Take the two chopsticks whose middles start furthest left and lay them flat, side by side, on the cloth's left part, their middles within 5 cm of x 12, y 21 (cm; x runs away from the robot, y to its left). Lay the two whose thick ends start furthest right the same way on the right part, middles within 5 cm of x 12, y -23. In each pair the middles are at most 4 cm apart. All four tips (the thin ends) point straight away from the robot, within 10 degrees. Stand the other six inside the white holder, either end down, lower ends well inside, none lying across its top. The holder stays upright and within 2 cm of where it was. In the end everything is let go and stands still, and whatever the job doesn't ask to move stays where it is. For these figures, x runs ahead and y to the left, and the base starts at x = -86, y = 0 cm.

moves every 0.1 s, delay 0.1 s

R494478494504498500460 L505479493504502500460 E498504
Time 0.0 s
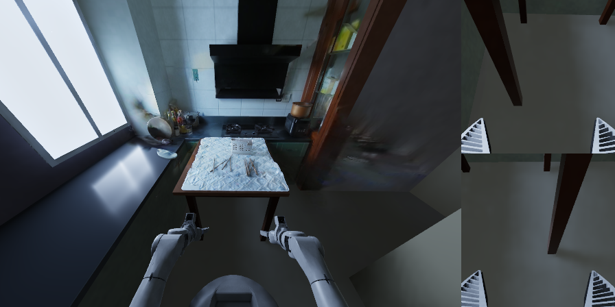C534 R563712350499586552600501499119e553608229 L450710352501584554600498502119e439609227 E500533

R487456489508495501460 L511458486508504499460
R485449481509494501460 L513451479509505499460
R486451478509494500460 L513452477508505500460
R485451479509494500460 L513451478508506500460
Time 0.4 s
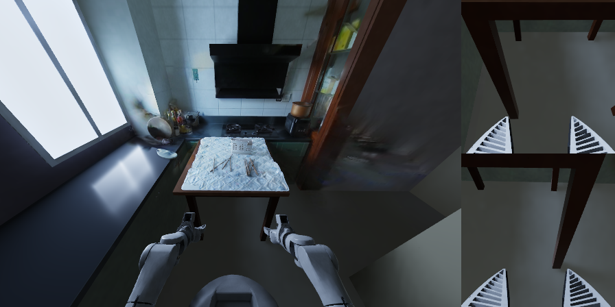C534 R559694347495579561600502505054e555606216 L454693347504578563600498497055e438606215 E500533

R485449481509494501479 L513451479509506499477
R485448482509494501494 L513451479509505500492
R484448482510494500500 L514451479509505500500
R484448482510494500500 L513450480509506499500
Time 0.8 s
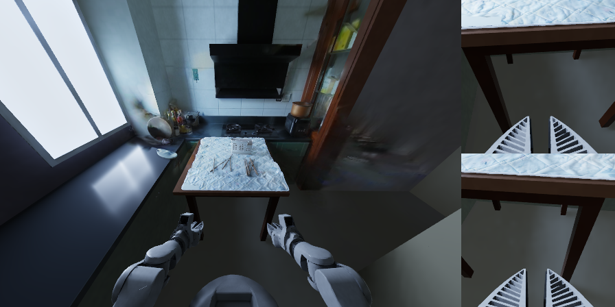C534 R553673341489569571599502514020e559599199 L459672341509569572599498489019e435598199 E500533

R484449481509494501500 L513450479509506499500
R484448482509494501500 L512450479509505500500
R484448482510494501500 L513450479508505500500
R491470488506496500500 L509471486505503500500
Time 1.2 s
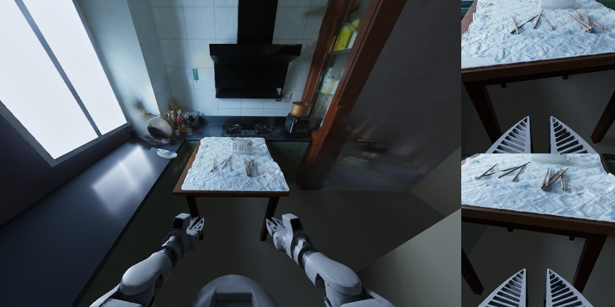C534 R547650335482558579598501522020e563590185 L464651334515558580598500482019e432589186 E500533

R498493493 L503493494
R500501498 L501501498
hold
hold
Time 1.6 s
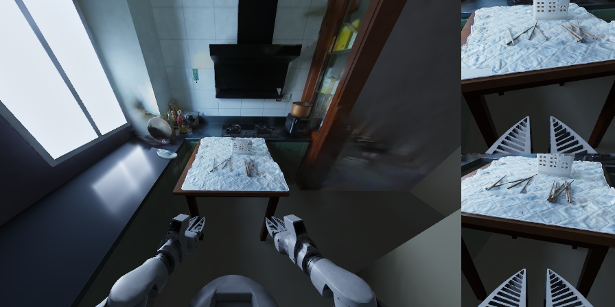C534 R545646333480556581597500524020e564585181 L466646332517556581598500480019e431584182 E500533

B505500500
B510500500
B515500500
B519500500
B521500500
B522500500
B522500500
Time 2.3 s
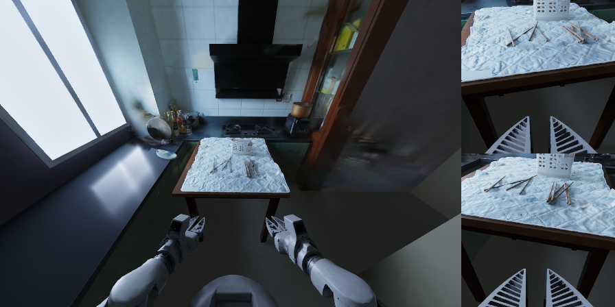C533 R545644334482556581598500522020e560584181 L466644334519556581597500477019e426583185 E500533

B522499500
B523499500
B523499500
B523499500
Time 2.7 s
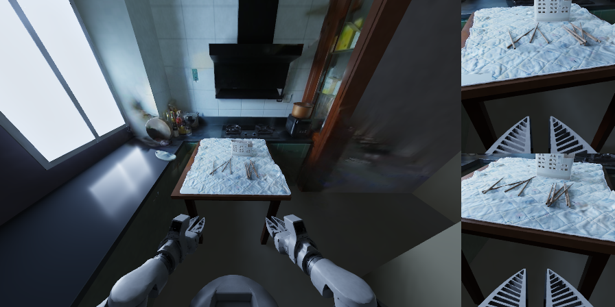C533 R543648335482556581598500521020e557588182 L464649336519556581597500477019e423587187 E500533

B523499500
B522499500
B522499500
B522499500
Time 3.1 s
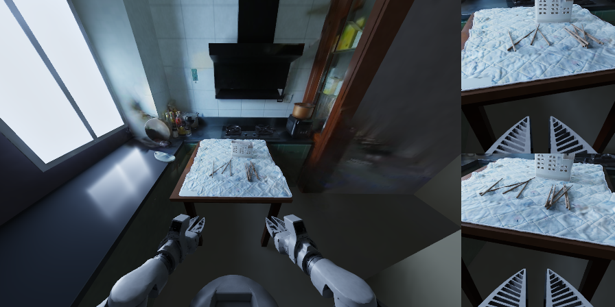C533 R549644337482556581597500522020e565584184 L469645337518556581598500478019e431583188 E500533

B522499500
B523499500
B523499500
B523499500
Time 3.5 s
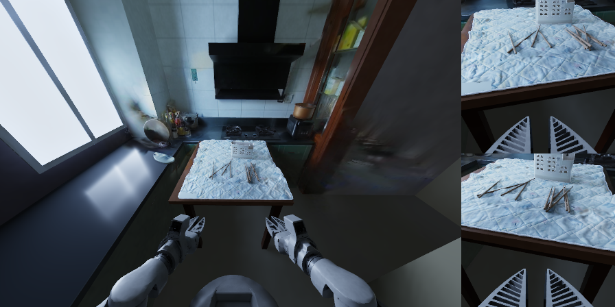C533 R541645334481556581597500523020e558584181 L462645333518556581598500478019e424583184 E500533

B523499500
B522499500
B522499500
B522498500
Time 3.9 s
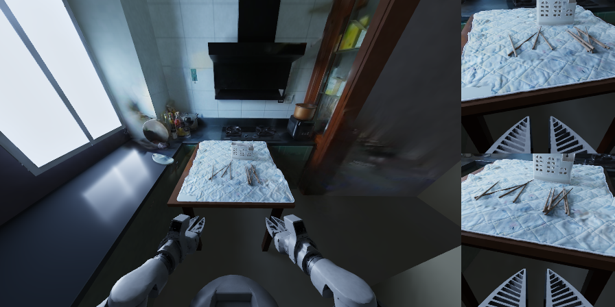C533 R546644334481556581597500523020e564583181 L467644333518556581598500479019e430582184 E500533

B522498500
B522498500
B523498500
B523498500
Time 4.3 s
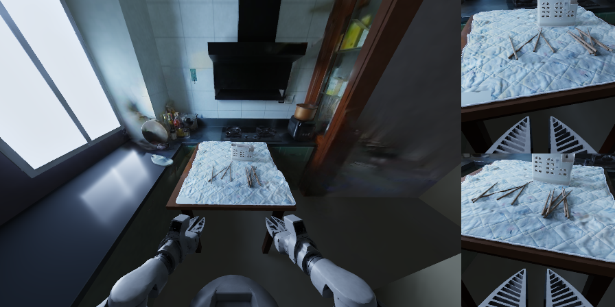C533 R545645334481556581597500523020e562584181 L466645334518556581598500478019e428583184 E500533

B523498500
B523498500
B522498500
B522498500
